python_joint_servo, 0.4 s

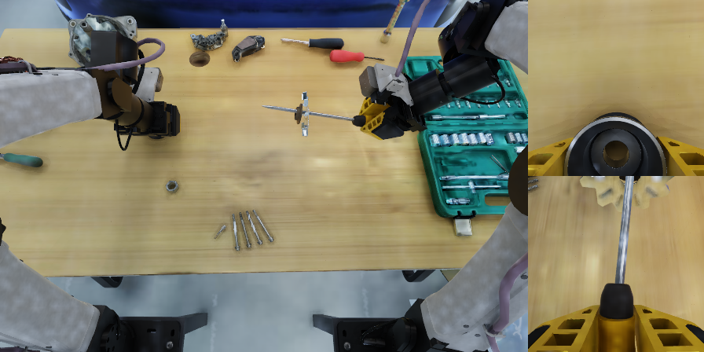R joints -12 118 92 -75 -40 -107, 369 -196 98, -1 66 -75, 100 3 1, 22. L joints -1 107 63 -23 1 -1, 411 222 22, 39 -1 -92, -1 -100 1, 54. Camera 64 -3 550, 40 -1 -92, 0 -100 1
right.servo_j([-0.204, 2.062, 1.612, -1.308, -0.694, -1.868])
right.gripper.move(0.022)
left.servo_j([-0.019, 1.870, 1.104, -0.405, 0.011, -0.019])
left.gripper.move(0.054)

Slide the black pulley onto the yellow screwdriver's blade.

right.gripper.move(0.000)
left.servo_j([0.007, 1.769, 1.261, -0.589, 0.196, -0.079])
left.gripper.move(0.040)
